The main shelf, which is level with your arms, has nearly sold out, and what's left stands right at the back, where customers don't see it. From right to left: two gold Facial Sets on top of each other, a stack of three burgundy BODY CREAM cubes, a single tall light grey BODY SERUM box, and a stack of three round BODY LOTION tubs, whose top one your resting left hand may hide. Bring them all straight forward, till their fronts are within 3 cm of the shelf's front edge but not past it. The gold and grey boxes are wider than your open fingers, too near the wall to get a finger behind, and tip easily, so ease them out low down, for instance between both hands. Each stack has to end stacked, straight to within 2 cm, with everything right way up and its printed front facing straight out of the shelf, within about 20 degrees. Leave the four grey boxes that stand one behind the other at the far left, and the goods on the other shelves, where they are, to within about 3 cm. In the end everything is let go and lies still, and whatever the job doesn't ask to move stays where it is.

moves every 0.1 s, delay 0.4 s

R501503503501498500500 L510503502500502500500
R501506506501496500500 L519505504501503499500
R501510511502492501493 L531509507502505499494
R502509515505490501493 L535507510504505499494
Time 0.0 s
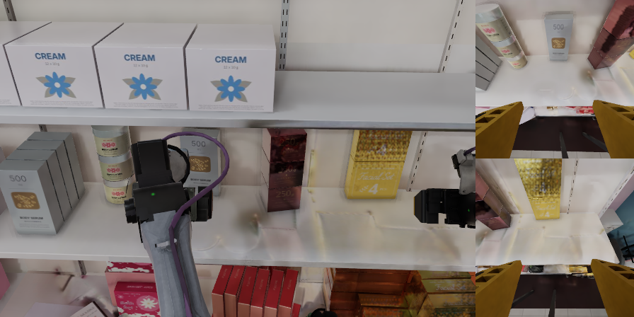C531 R602618405503556583600502496093 L469618410502556583600501497093

R501505516507489500500 L529500510507503499500
R498502518508487500494 L528496512509501498495
R498499520509486499494 L529496513510501498495
R499502521509486499500 L534497514510502498500
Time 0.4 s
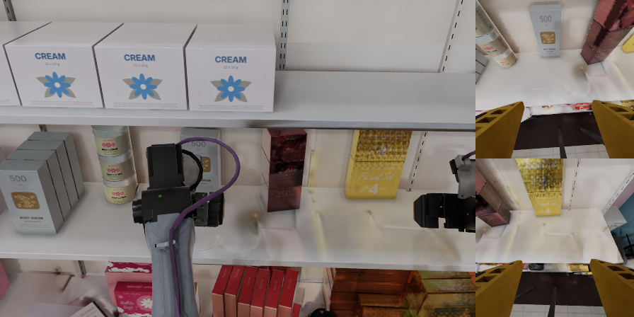C531 R603622406500559581600503498089 L477623411509559580599499489089

R500504520509486500494 L535497516510502497495
R499504520509485500495 L534497518509502497495
R500502521510485500500 L535499521509502496500
R498497516509488499500 L522496517508500497500
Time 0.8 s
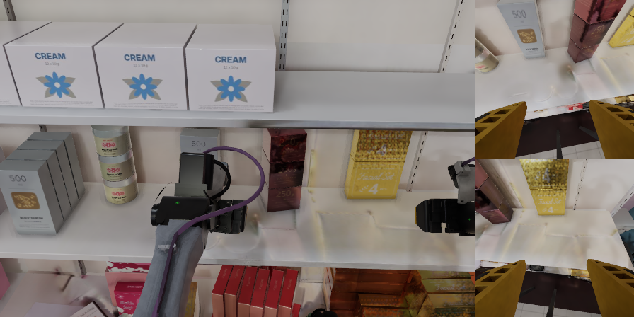C531 R604628410491557581600505507082 L492629413518558579598499479083

R498498515509488499494 L523496517508500496495
R498499516509488499494 L527495518508501496495
R500505519509487500500 L536499519508503496500
R499503515507489500500 L527498515507502497500
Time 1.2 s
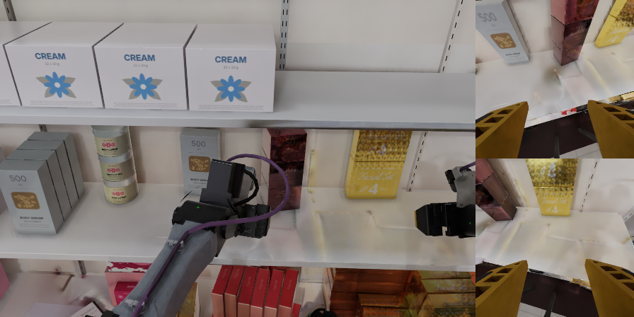C531 R605632415483555582598506516077 L503632415524556579596499472079

R499502515508489500495 L526497516507502496495
R499500516509488500495 L530496518508502495495
R501504519509487500500 L538500520508504495500
R500503514507490500500 L529499515507503496500
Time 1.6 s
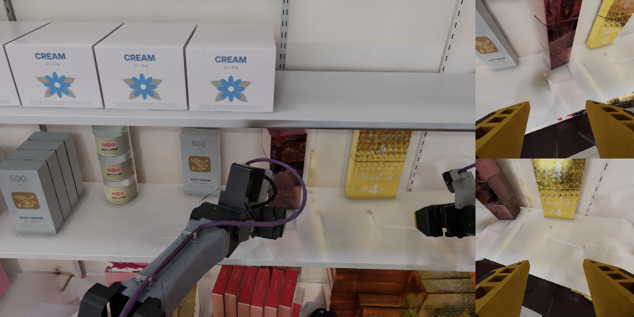C531 R605635419476552582597506525071 L513635418529554579594499466074

R499501515507489500495 L527497516507503495495
R499500516508488500495 L530494518508503495495
R501504520508487501500 L539499521508505495500
R501498516508490500500 L531496516507504495500
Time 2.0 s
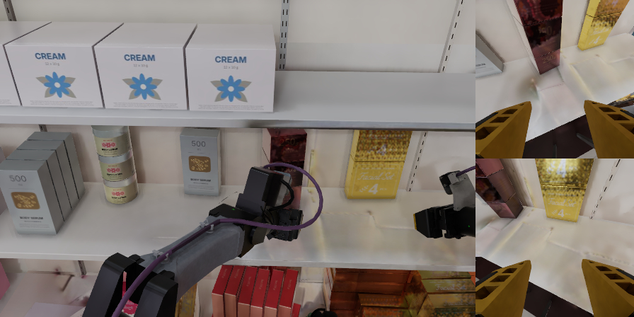C531 R606639423468550581594506533067 L523638422534552578592499461069

R502492519510489499495 L530491518508504494500
R502489522512488499495 L534487521510505493500
R503494526511487500500 L543491523509507494500
R502495519509490500500 L535487519509506494500
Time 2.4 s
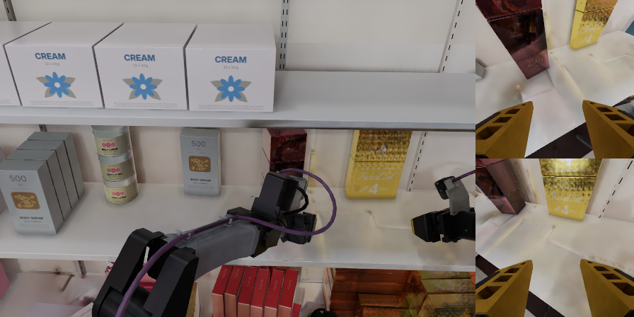C531 R606645427461550578591508541063 L532644425539552577590499456065

R501494519509489500500 L536481520510507493492
R501493522510488500500 L539479523511508492492
R502496528510487501500 L547484526511510493500
R500501528509486501493 L550490526510512494500
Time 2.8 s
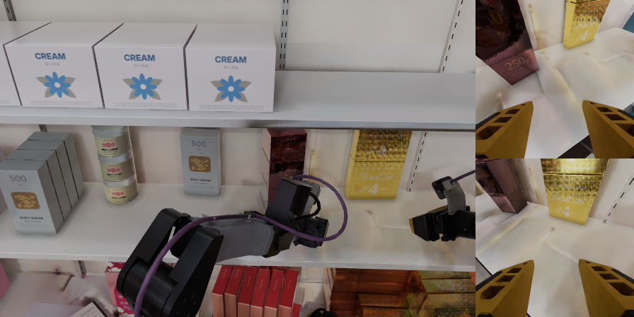C531 R607648432455547576587507548058 L540649429542551575588499452065

R499501528509486501493 L549491526510513494500
R498500528510486501500 L548489528510513493500
R496500528509487502500 L547488530510513493493
R494500527508487503500 L545489530510513493493
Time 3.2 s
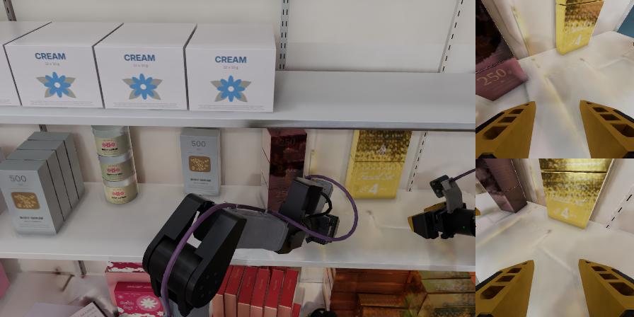C531 R608651438449544574583506555057 L549652435547548575585499448057

R493499526507488503500 L541490529510513493500
R493497519506490503500 L532488521509510494500
R492497514505491503500 L526487519508509495500
R492497512504491503500 L520486520508508495500
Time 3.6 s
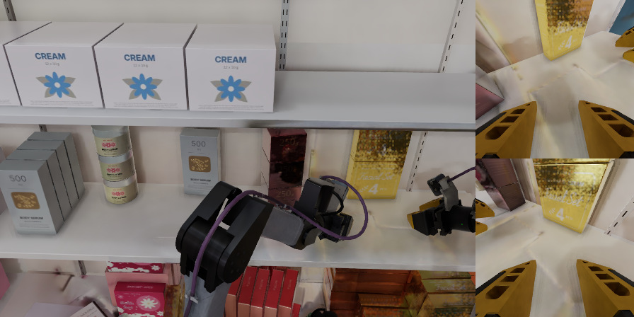C531 R610655447443541571578503562052 L561656443554545571580499440052

R492498512503492504500 L519486522508508495500
R491500510502492504500 L515490521507507496500
R490500507501493505500 L513491518506506496500
R491499505501494505500 L511489513506505496500
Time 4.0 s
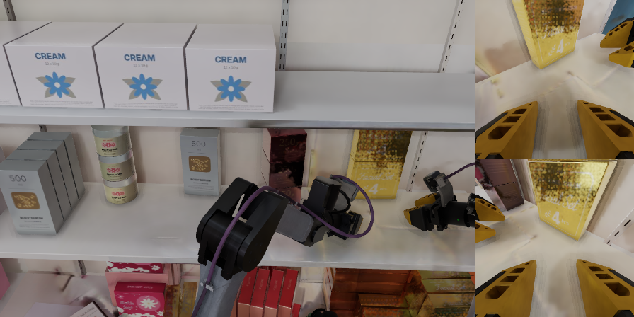C531 R611656453439539569575499567052 L570658448561542568575499434051

R491498504501494505500 L510488512506505496500
R492498505501494505500 L509488513506504496500
R492498506501494505500 L508488515506504496500
R492499506500494505500 L508490516505504497500
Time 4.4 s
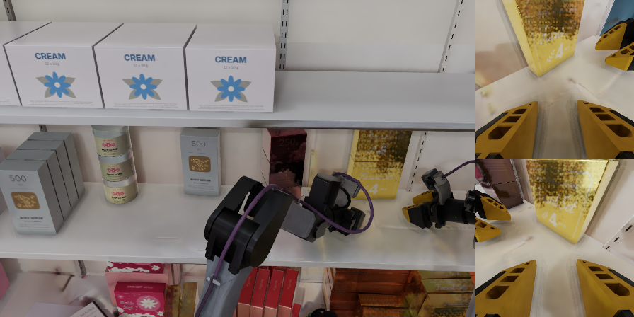C531 R611657456437538568573498569052 L572659453564540566572499431051

R491499504500495505500 L507490514505504497500
R491499503500495505500 L507490512505504497500
R491499501500495505500 L506491508505503497500
R491498501500495505500 L506491507504503497500
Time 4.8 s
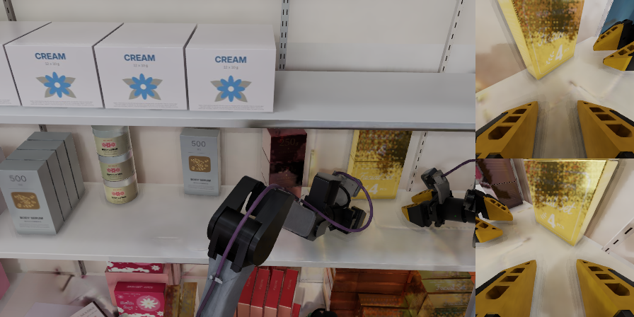C531 R611657458436537567572497570052 L574660454565539565571499429051

R492498501500495504500 L506490507504503497500
R492498501500495504500 L506490507505503497500
R492498500500496504500 L504491506504502498500
R494500499499498503500 L502493504503501498500
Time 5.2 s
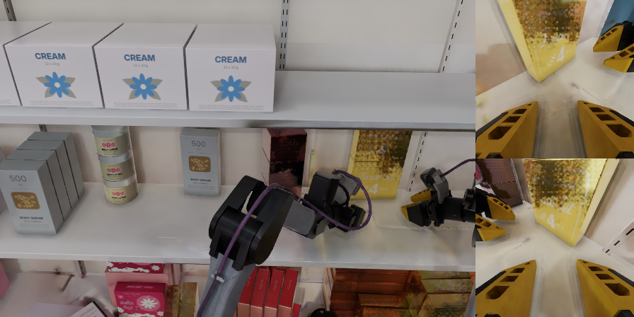C531 R611657458436537567571497570052 L574660456566538565570499429051

R497500499 L501495502
L501497501
hold
hold
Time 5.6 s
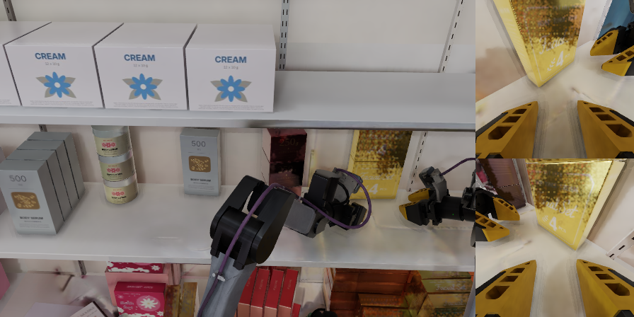C531 R609657459432535565569499572052 L575658457568535564569500427051

hold
hold
hold
R499505506 L500504505
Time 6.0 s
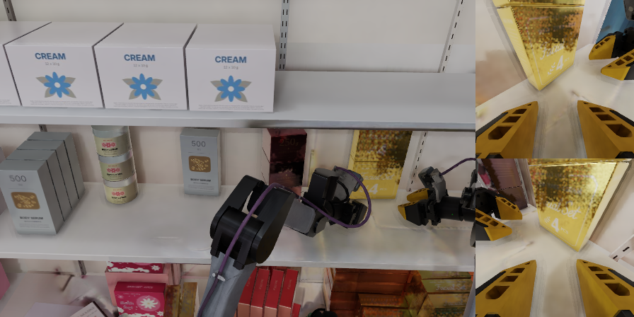C531 R609657459431534564568500573052 L575657458569533564568500427051

R498508511499499500500 L499507510
R498510519 L499510518
R499508525 L498510523
R499507526 L500509525
R500506528 L501509524
R499505531502502498500 L514508516499503501500
R498504533502503498500 L526508509498506501500
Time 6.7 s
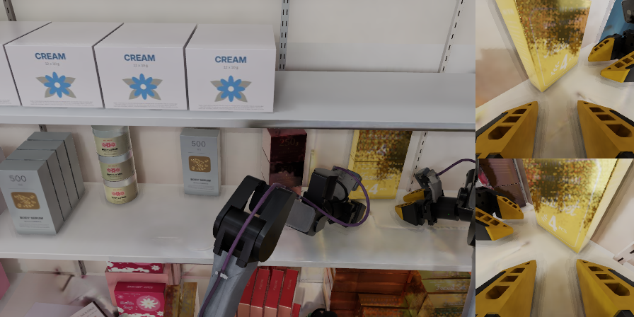C531 R608660462430535563567501574052 L576659462569533565569500427051

R493503527502502498500 L531508500497508501500
R489504520501501499500 L529510494497508501500
R481503510500498501500 L528511487496509502500
R471503505500494503500 L532509482496511501500
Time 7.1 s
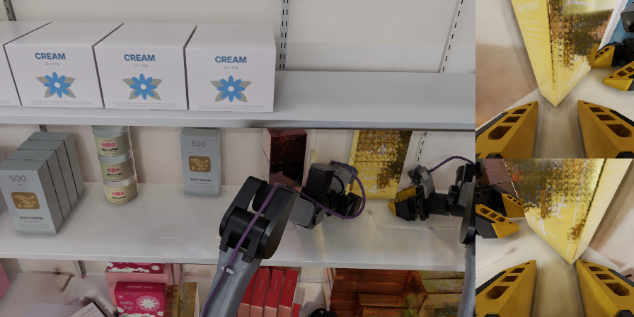C531 R606662470429534561566503575052 L577659471569529566569501428051

R462502501500490504500 L535508476496513500500
R454501499499488506500 L538506470497515500500
R455501496499488506500 L538507464496515500500
R455502493499488506500 L538508459496516500500
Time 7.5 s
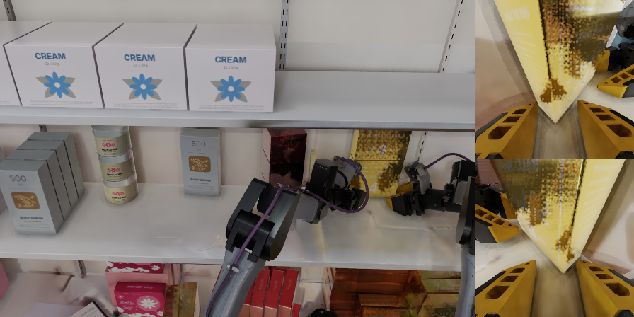C531 R607662475430533563568502574052 L581658476570527566568501427051

R456503488498488507500 L540510450495517500500
R456504482497488508500 L542512441494518500500
R455504482497487508500 L541512442494518500500
R456504476495488508500 L542512433493518501500
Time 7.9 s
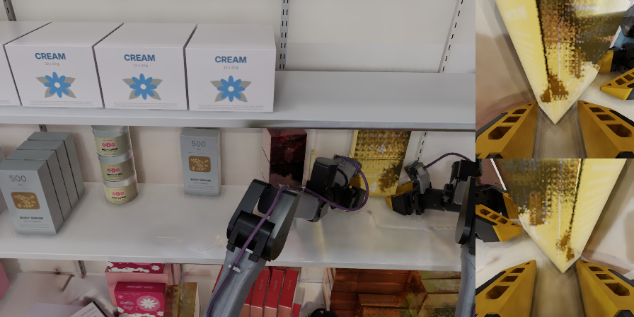C531 R607662475430533564568502573052 L581658478570527566569501427051

R457504477494488509500 L542510435492519501500
R457504477494488508500 L543508438492519501500
R458504480494488508500 L544506443493519501500
R459505474493489509500 L544506434492520501500
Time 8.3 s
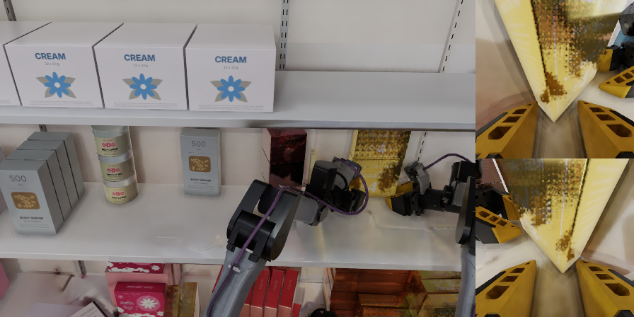C531 R607662475430532564567499574052 L581659476570526567569502428051

R459505474493489509500 L544506434492520501500
R459505475493489509500 L545506435492520501500
R461505479493489508500 L546504440493520500500
R461505480493489509500 L546504441493520500500
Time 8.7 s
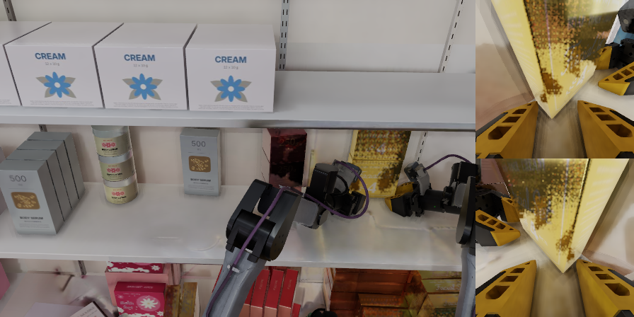C531 R606662474430532564567499574052 L580660474569526567569502428051

R461505480493489509500 L546504441493520500500
R461505480493489508500 L546504441493520500500
R461505480493489509500 L546504441493520500500
R461505480493489509500 L546504441493520500500
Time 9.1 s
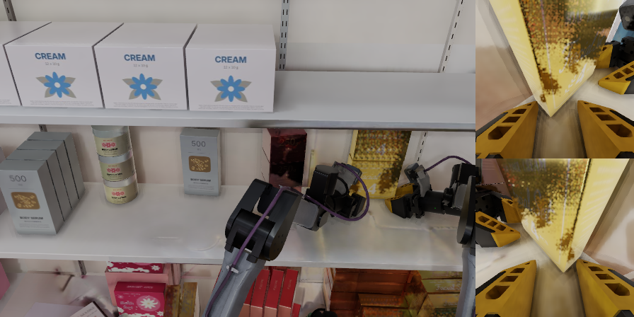C531 R606662473430532564567499574052 L580660473568527568570503428051

R461505480493489509500 L546504441493520500500
R461505480493489509500 L546504441493521500500
R461505480493489509500 L546504441493521500500
R461505480493489508500 L546504441493521500500
R461505480493489509500 L546504441493521500500
R500500500500500500500 L500500500500500500500
hold
R498500500 L504500497
R497500499 L505500496
R488500500498500501500 L512500493496507501500
R480499501496500501500 L518501491493512502500
R473501499496497503500 L524501485494514502500
R467502497497494503500 L529502477495515500500
R463502495497493504500 L533503471497516499500
R460503494497491504500 L537502468498517499500
R460504490497491505500 L538503461497517499500
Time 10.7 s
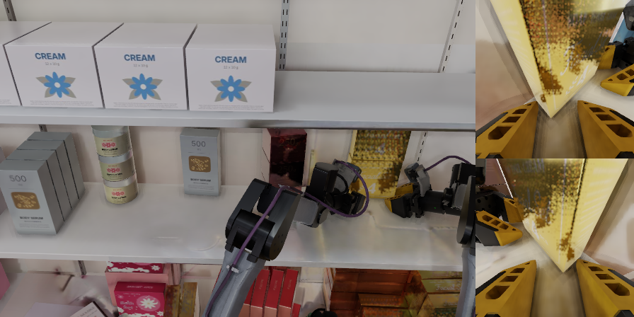C531 R606662473430532564568501574052 L580660475569529566569502428051

R460505485496490506500 L539504454497518499500
R459506478495490507500 L542506442496519499500
R458506472493490508500 L544507430495521499500
R458506473492489508500 L544507431494521499500
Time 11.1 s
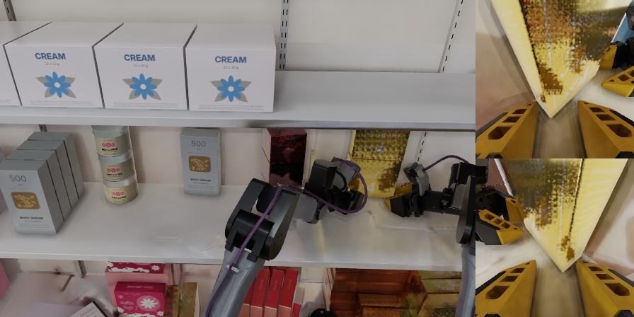C531 R605662473430532564568501573052 L579660476569530566568501427051

R460506477493489508500 L545504435494521500500
R461506480493489508500 L546502441494521499500
R461506480492489508500 L546502441494521499500
R461506480492489508500 L546502441494521499500
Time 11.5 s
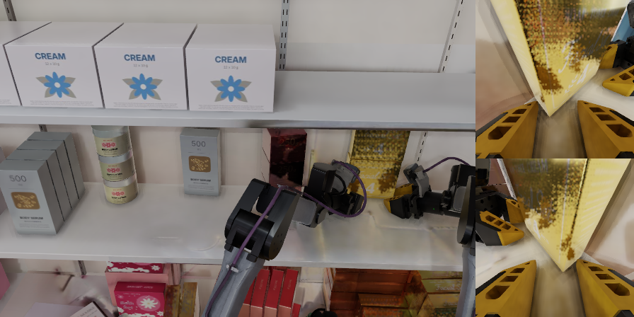C531 R605662472431531565568499573052 L579661474569529566568502427051

R461506480492489508500 L546502441494521499500
R461506480492489508500 L546502442494521500500
R461506480492489508500 L546502442494521500500
R461506480492489508500 L546502442494521500500
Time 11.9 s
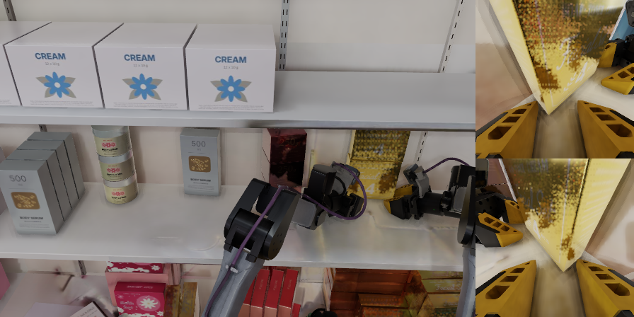C531 R605662471431531565568499573052 L579661473569529566568502427051

R461506480492489508500 L546502442494521500500
R461506480492489508500 L546502442494521500500
R461506480492489508500 L546502442494521500500
R461506480492489508500 L546502442494521500500
R500500500500500500500 L500500500500500500500
hold
R498500500 L503500497
R497501499 L505500496
R490500498499497502500 L512499490500504499500
R483499496499495503500 L519499485500507499500
R477498494499492504500 L524498479499510498500
R470498491499490506500 L529498473499513498500
R467497485499489506500 L527497466499514498500
R463496480499489507500 L526497460499515498500
R461496475499489507500 L523497453499516498500
R458496470499489506500 L521497446498516499500
R459496469498489506500 L522497442498517500500
R461497470498490505500 L523497440498517501500
R465497471498491504500 L526497440497517501500
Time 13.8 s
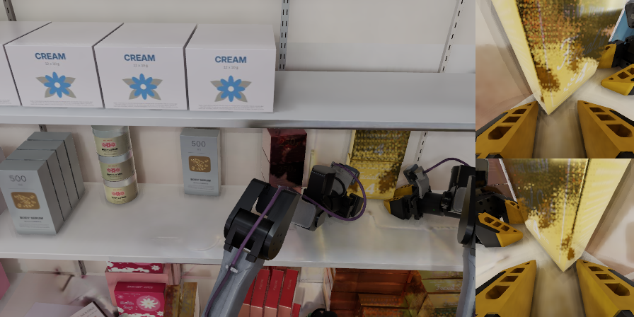C531 R604662471431530565568499573052 L578661473570527566569501427051

R468497472497492504500 L528497438497517501500
R472497474497493504500 L531497439497517500500
R475498475497493503500 L533496438497517500500
R477498475497493503500 L534496439497517500500
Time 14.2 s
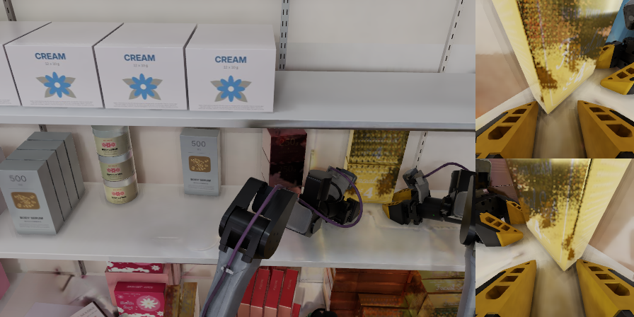C531 R602662466430530565567499574052 L576661467571527566568501427051

R479498475497494503500 L535495439497517500500
R480497475497494503500 L535495441497517500500
R481497476497494503500 L535495442497517500500
R481497479498493504500 L533495446497516499500
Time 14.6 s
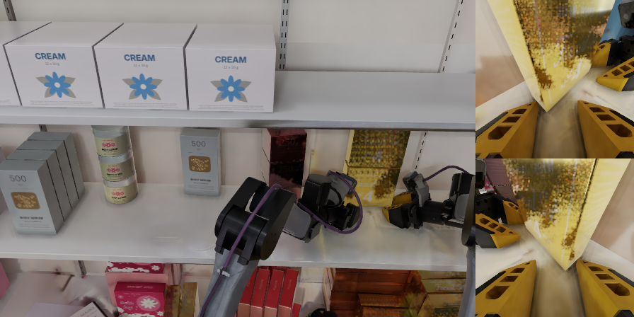C531 R601662462430530564567499574052 L574661462571528565567501426051

R482497480498494504500 L532495448497515499500
R485498483498495503500 L526495457498512500500
R489498485498496502500 L519496465498509500500
R493498489498498501500 L510497476498505501500
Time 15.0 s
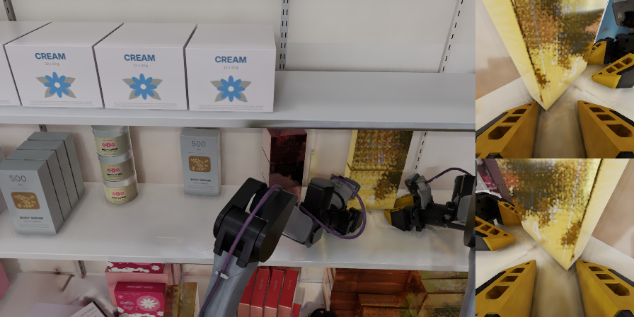C531 R601662460430531565568499573052 L575661457571529565567501426051

R497498492498500499500 L501497485498501502500
R510496491 L493496487498500502500
R521495490 L487495488498499502500
R522494490 L487494488498499503500
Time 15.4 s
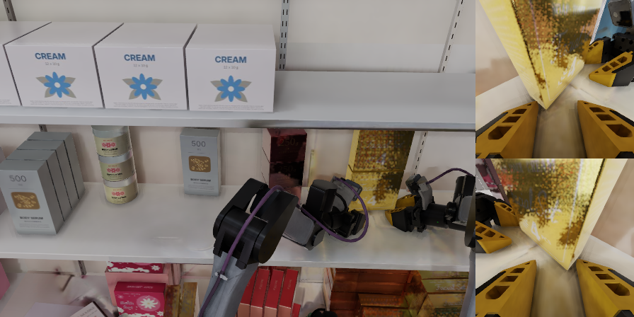C531 R602662459430531565568499573052 L576662456570530565567501426051

R519494490 L489490492500500501513
R514496488 L491486496502501499513
R512493486 L492480501504501495525
R514487484 L494475505506502492518
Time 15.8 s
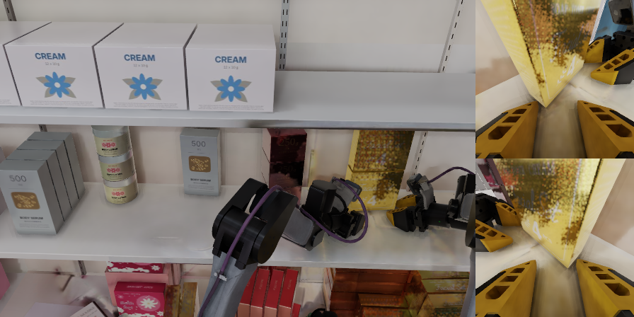C531 R603661458430532563567500574052 L575662455570530564567501426051

R515484485 L498475505507502491515
R513484487 L501479503506502492506
R510482489503500498500 L504485502505502493500
R508481491504500498500 L504490502503502494500
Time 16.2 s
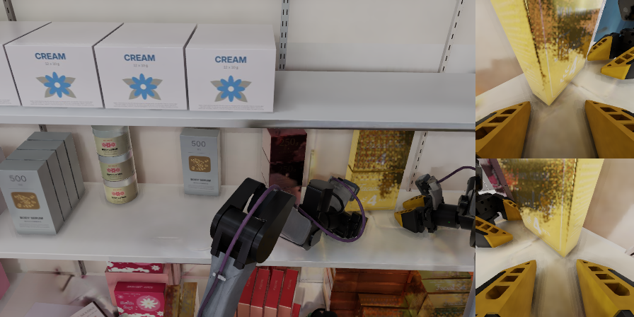C531 R606660456429533562567502574052 L574661456571529565567501426076

R508479491504500498500 L505494504502501494500
R509479491504500498500 L505495505502501494500
R508479492504501498500 L503495503501500495500
R506480494505501498500 L501495501500500496500
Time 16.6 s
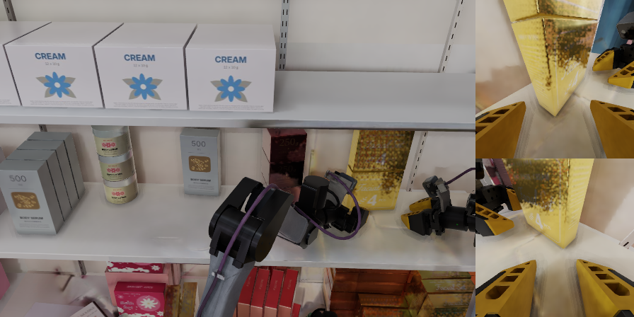C531 R609660453429534562567504574052 L574655458573519565566503425086

R505481495505501498500 L500495500499500497500
R504481495505500498500 L500496500
R504482495504500498500 L500497500
R504481495504501498500 L500497500
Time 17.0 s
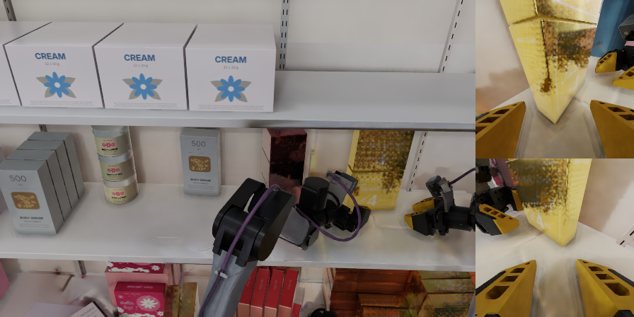C531 R611659452429534562567504574052 L575655459575515565565503424086

R504482496504501497500 L500497500
R503484498504500498500 L500497500
R501492498 L500498500
L499497500
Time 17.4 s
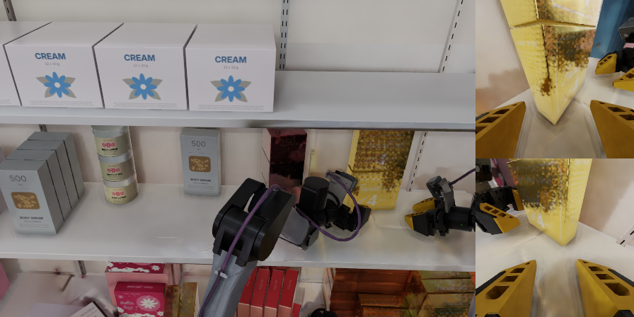C531 R611659451429534562567504574052 L575654459575515565565502424086

R500503500 L499498500
R500503501 L500498500
R501503501 L500498500
R501502501
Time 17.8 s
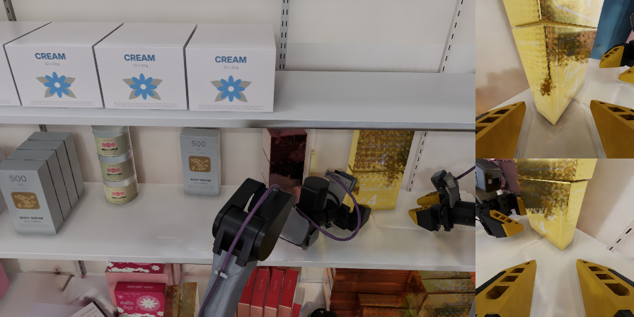C531 R612654450430533563567499574052 L575654459575515565565500424086

R501502501 L500498499
R501503501
R500504501
R500504501
R500504501
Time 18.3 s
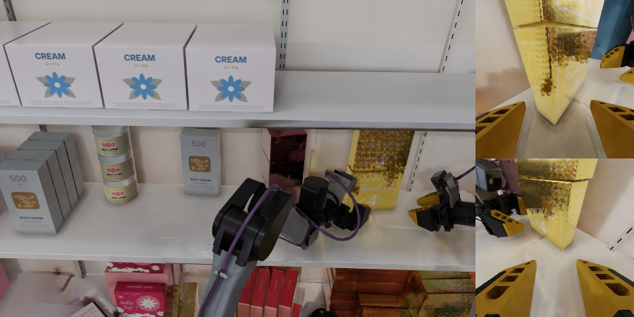C531 R612654450430533563567500574052 L575654459575515565565500424086

R503503493498504500500 L500497504
R507502486497507499500 L500496507501500500500
R511501472495513499500 L503496511502503500500
R515493464495518496500 L505501513501505501500
R516485461495522493500 L508509512499507502500
R517483462495525492500 L510520509497509504500
R513490476496519493500 L509526503495507505500
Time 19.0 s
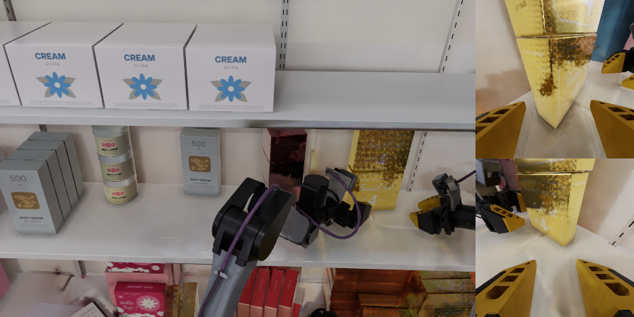C531 R612656447431533564569504572052 L575652460575512565565501424086

R511495477494521494500 L509528502494507506500
R510498475493523494500 L508526502494506506500
R505498466491527494500 L506525502495505506483
R504490465492529493500 L503526501495503506483
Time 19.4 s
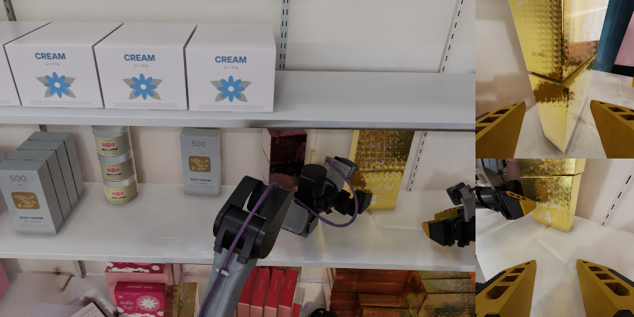C531 R615652434444538574581506558052 L577646464579506561561502421086

R501489465492529493500 L501528499495502506485
R497495463492529494500 L500528498495501506493
R498502470492524497500 L500527498495501505500
R493507469491522499500 L500527496495500505490
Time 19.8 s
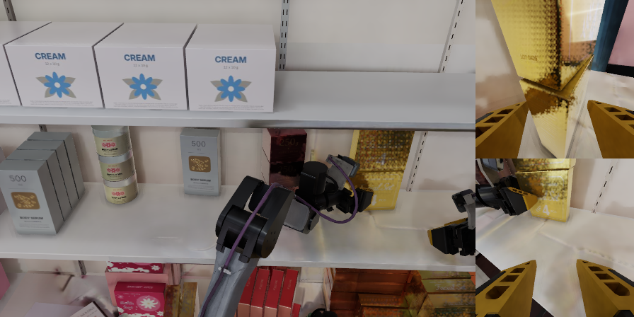C531 R615650424460546579591507542052 L580646465582506556556502417074

R489509468490522499500 L500527494495500505491
R489511470491519499500 L500528494495500506494
R490508471493518499500 L500528491495500506489
R493510472493517499500 L499528490495499506489
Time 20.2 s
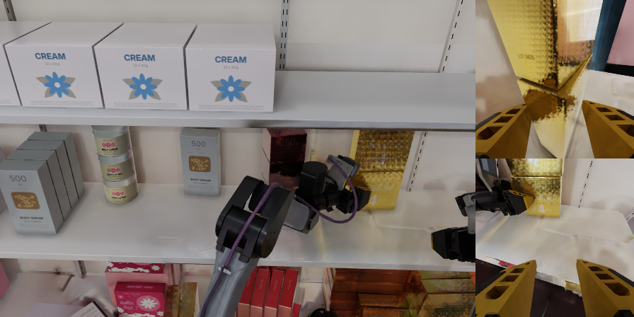C531 R612644413481550585598502520052 L580646465583506556556502417062

R493513475492515500500 L499528488494499506484
R496511478494514499500 L497528488494498506487
R502511486495512499500 L497529488493498507476
R506512492496510499500 L498528488493498507478
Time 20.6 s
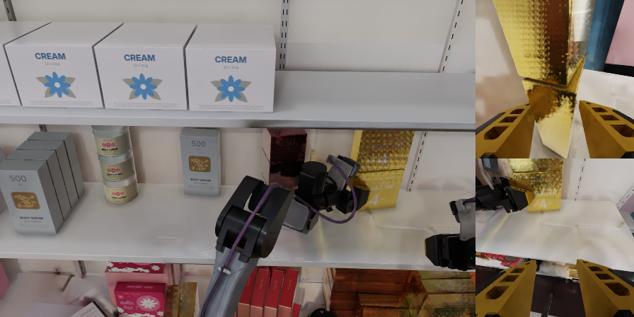C531 R606643404493554584600502508052 L580646464584506554554502416054

R508511496497508499500 L499515490495498506479
R508509498498506498500 L499502490497498504480
R507507499499505498500 L499487490498499503480
R507507499499505497500 L499473491500499502490
